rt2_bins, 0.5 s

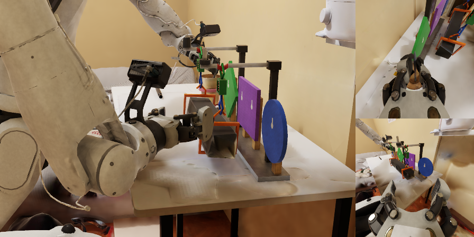R 313 -346 215, 63 77 7, 77 -63 2, 100. L 495 353 170, 47 -80 -38, -86 -51 0, 6. Camera 215 -1115 445, 10 95 -29, 99 -10 0

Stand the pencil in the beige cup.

0 128 128 128 128 128 128 43 129 126 125 131 130 127 202
